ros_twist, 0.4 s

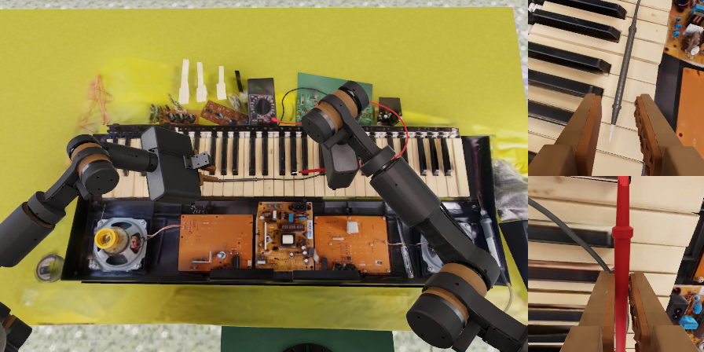R 473 -21 91, 0 -1 -100, -99 -10 0, 6. L 454 232 104, 16 -63 -76, -97 -24 0, 17. Camera 122 111 935, 37 1 -93, 1 -100 -1

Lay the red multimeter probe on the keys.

right_twist: {linear: {x: -0.054, y: 0.076, z: 0.005}, angular: {x: 0.01, y: -0.01, z: -0.17}}
right_gripper: {position: 0.000}
left_twist: {linear: {x: 0.000, y: 0.000, z: 0.000}, angular: {x: 0.00, y: 0.00, z: 0.00}}
left_gripper: {position: 0.016}
